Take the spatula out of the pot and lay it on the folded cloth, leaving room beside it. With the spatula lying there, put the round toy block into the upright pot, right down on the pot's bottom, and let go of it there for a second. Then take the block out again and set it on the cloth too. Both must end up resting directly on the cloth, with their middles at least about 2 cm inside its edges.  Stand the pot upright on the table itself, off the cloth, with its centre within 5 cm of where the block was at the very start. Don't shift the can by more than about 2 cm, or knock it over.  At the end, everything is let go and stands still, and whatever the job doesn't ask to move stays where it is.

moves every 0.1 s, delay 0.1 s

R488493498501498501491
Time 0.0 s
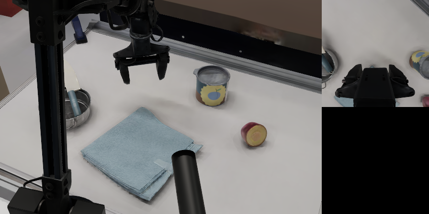C542 R495618405502599511401504483056

R477486495502497502491
R456488494505494503478
R439492492508491504482
R435499491507490503488
R436504490506490503500
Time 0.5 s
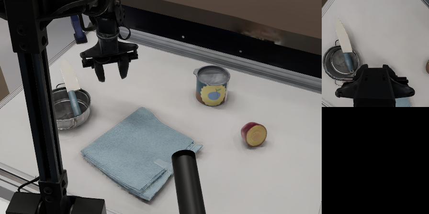C542 R478616403497598517403502474030

R454511491504492503500
R471516492501494502500
R488510494
R498503496
R500502497
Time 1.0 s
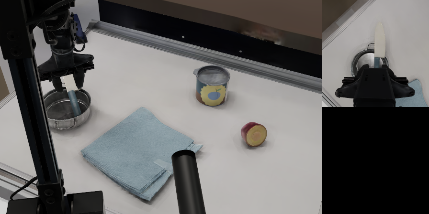C542 R461619400492597523407502464027

R501502497
R501502498
R501502498
hold
hold
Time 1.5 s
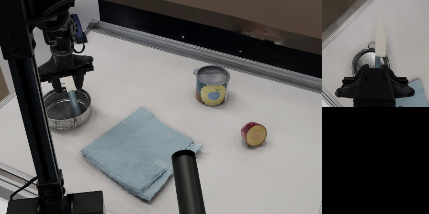C542 R461619399492597522407501464027

hold
hold
R503509503
R506519506
R505525503
R503525500
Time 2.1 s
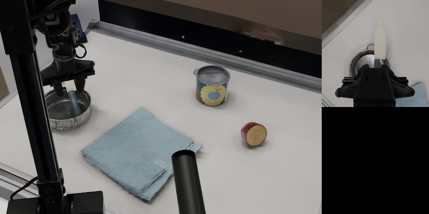C542 R461625401491597524406500465027

R502521499
R502518498
R501510499499500499472
R501503499499500499472
R501500500500499499487
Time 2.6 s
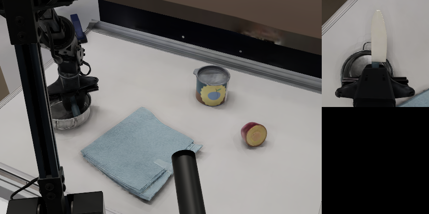C542 R462632401492597522406500466013

R501501500500499500487
R501500500500499500487
R498484502501499499490
R495467505502498499490
R494462506
R495461509504499500490
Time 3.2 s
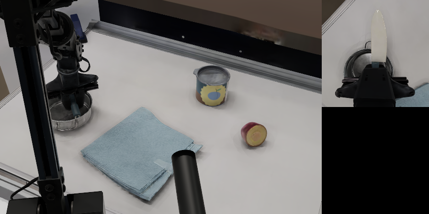C542 R462628400493598519406500466013

R497475506503499500490
R498488504
R499494502
R499494502
R499494502
R499494502
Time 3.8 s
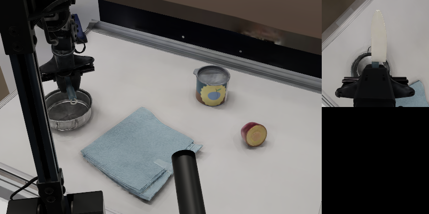C542 R461620401492597521406500466013

R499496502
R499498501
R500498501
hold
hold
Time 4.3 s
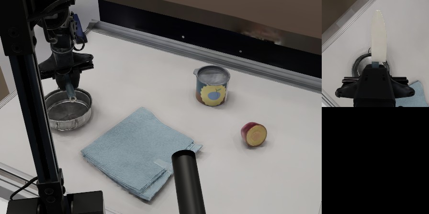C542 R461619402492597523406500465013

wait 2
R511500490497500499490
R523499481495500498490
R539499471493500497490
R552502461490502497490
R557505456488504497490
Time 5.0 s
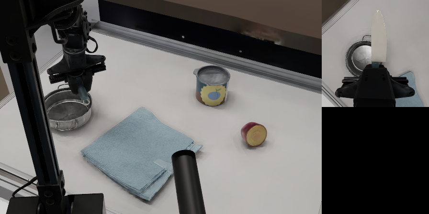C542 R473618393495599514408501461013

R558506455488505496490
R556511455488504497490
R554516455488504498490
R542522463490505498490
R531526472492505498490
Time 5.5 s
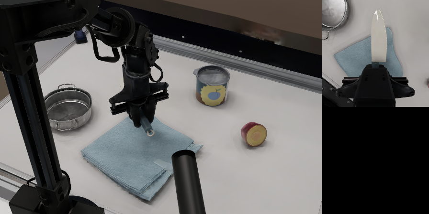C542 R500622375504600497407502463013

R515526484494503500490
R503523492496502502490
R500515495498501501515
R499508495498501501515
R499505495499501501511
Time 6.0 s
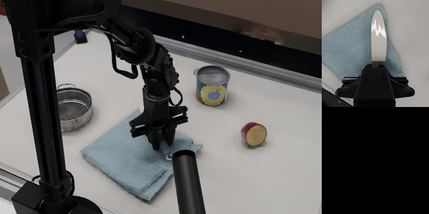C542 R503629372505600493407502464025

R500505496
R500505495
R499504495
R499503497
R500501499
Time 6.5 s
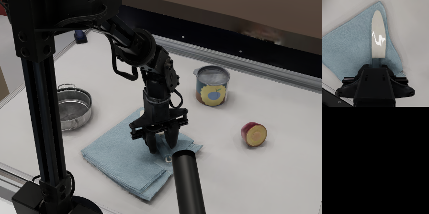C542 R503630371505600492406502465026

R500499499
hold
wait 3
R501485501
R502470503502500499500
R526469506504501500515
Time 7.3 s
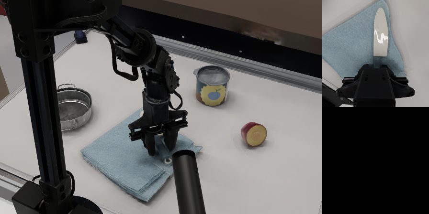C542 R503627369502599488406498465026

R550471511506502501515
R566481508505507501522
R571490506504507501515
R568498505503506502507
R564502505503506502500
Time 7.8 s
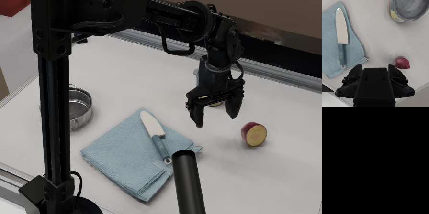C542 R529617375502600497406501466054

R546507503503504501500
R530511501502503501500
R513508501
R504502503
R501499502
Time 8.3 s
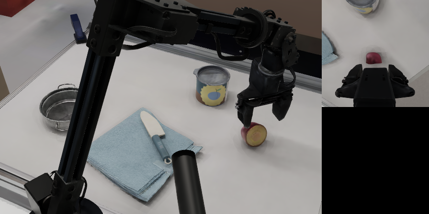C542 R545620377501600499405501470054

R500499502
R500499502
R501499502
R500499502
hold
hold
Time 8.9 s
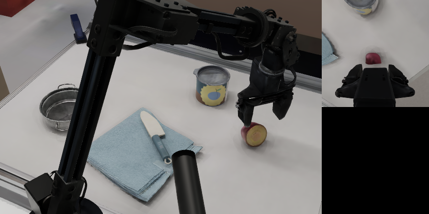C542 R546619377501600500405501470054

hold
R497511501500501500500
R493522502
R494527502
R494528500
R497523500
R496519500
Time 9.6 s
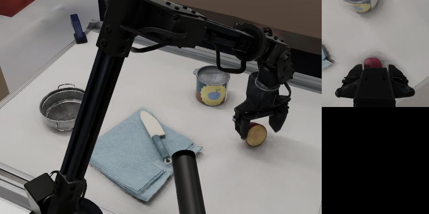C542 R545629378501600501404501471054

R496512500499500500460
R497505500499500501460
R498502500500500500460
R498501501500500500460
R498502501500500500460
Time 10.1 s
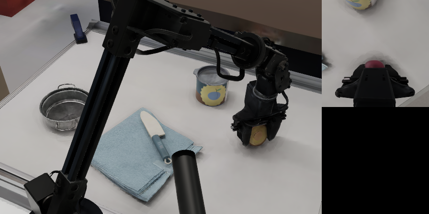C542 R545631377501600500404501471040

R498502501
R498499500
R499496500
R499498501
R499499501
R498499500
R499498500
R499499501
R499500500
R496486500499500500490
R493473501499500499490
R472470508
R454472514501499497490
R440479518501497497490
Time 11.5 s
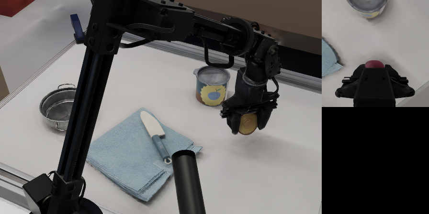C542 R537624379500600500403500475040

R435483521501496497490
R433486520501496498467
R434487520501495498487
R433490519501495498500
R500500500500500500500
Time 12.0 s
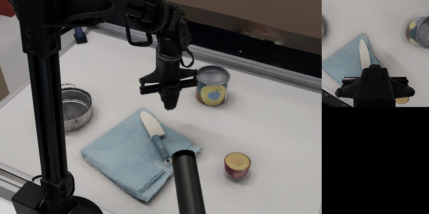C542 R503618386500600499403499476000

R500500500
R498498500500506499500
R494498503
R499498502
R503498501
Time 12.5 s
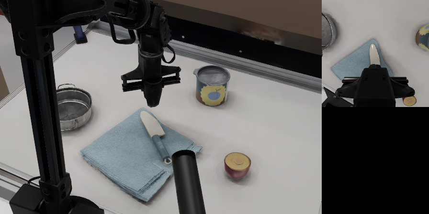C542 R499618387500600498403499476000

R503498500
R511493493500502499514
R518488486500504500512
R533488474500507499532
R545491464501510499525
R552498458501513499533
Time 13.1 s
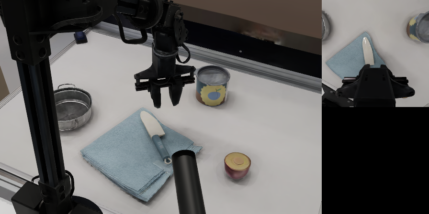C542 R510614380500600500402500481034

R555503457501514499521
R550506460502514499510
R545508462502513499500
R532512472500510501500
R522513482500508501500
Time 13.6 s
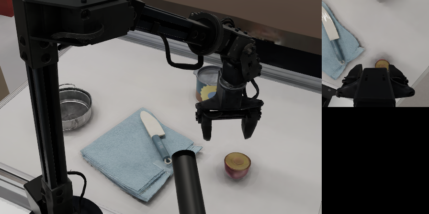C542 R530617363501600500400501498054

R512508492501504500500
R505503497
R504500499
R503500500
R503500500
R503500500
R503500500
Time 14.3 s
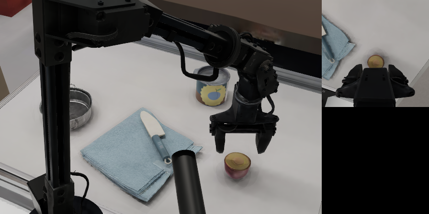C542 R534619361501600500400501502054

hold
hold
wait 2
R500498500500512499500
R500497499500524499500
R499500497499526500500
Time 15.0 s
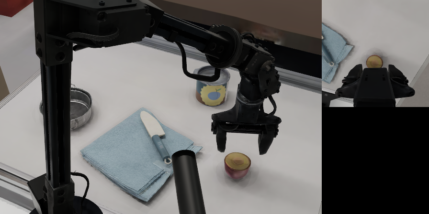C542 R534619360501600500402501520054

R498503496498526501500
R498503497499526501500
R498503497499526500500
R499502497499514500500
R499502497
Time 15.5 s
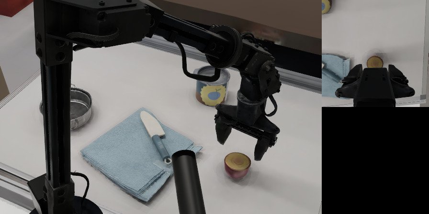C542 R534619361501600501419500559054

R499502497
R499501498
R499501497
R499501498
R499501498
R499501498
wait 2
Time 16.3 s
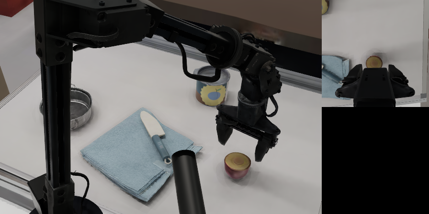C542 R535620360501600500420501560054

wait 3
R497511502500495501500
R494520504501490501500
R494525503500493501500
R496525501
R497521502
R497518503
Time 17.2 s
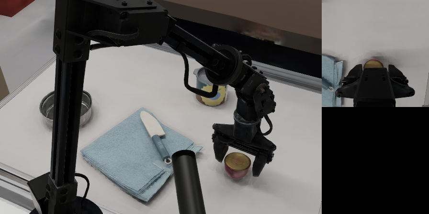C542 R534629359502600500415502552054

R497510503501499501460
R497504502501499501460
R499500503501500500460
R499500503501500500460
R499500503501500500460
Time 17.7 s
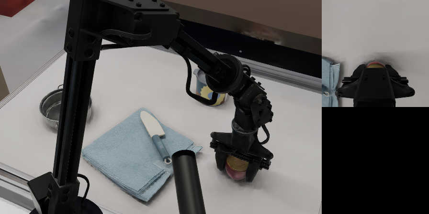C542 R534633359501600500414501551041

R498498503
R499496502
R500496501
R498498501
R499498502
R499498502
R499499501
R499499501
R499499501
hold
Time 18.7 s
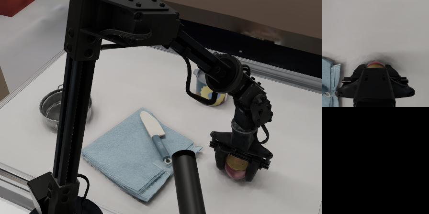C542 R534633360501600500414501551041

hold
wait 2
R499486502
R498473503499499499490
R479471513500495498490
R458477522500491498490
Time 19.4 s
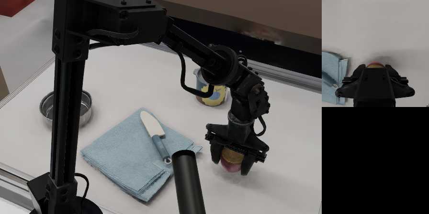C542 R530625362501600501414500551041

R446481529500487498490
R441486531499486499490
R440489532499486499490
R440491533500485499490
R440494534500485499490
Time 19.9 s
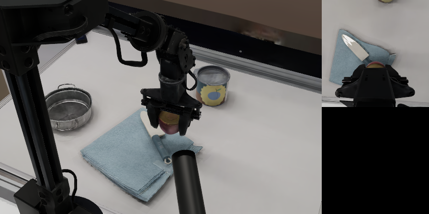C542 R501619376500600501406500535041

R440496534499485499490
R439497534499485499490
R439498535500485498490
R442502532500486498490
R445504529500487499490
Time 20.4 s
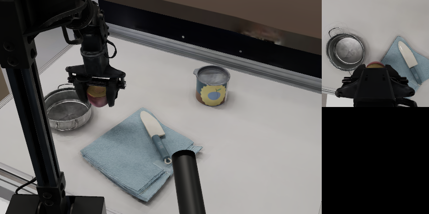C542 R474617389501600501402501518041

R461507522499490499490
R475509516500493499490
R488506508500497499490
R497503504
R501501504
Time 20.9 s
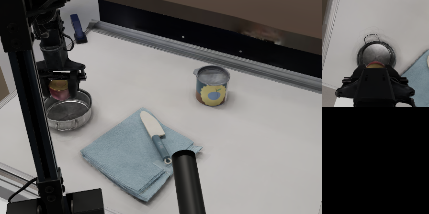C542 R458620395501600500400501506041

R502500504
R502500503
R502500504
R501501502
hold
hold
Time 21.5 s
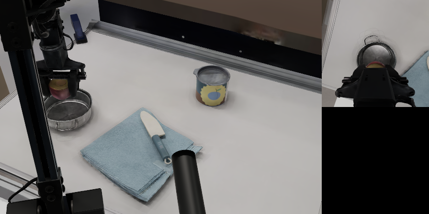C542 R459620396501600500400501506041

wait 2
R504510500
R507520500499501501490
R505526498
R503527497
R501522496
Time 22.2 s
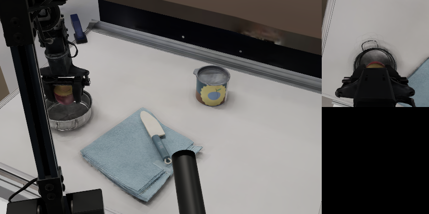C542 R460627398502600502400501506041

R501518496
R500510496499500501514
R501504496499500501512
R501502497499500501509
R500501497
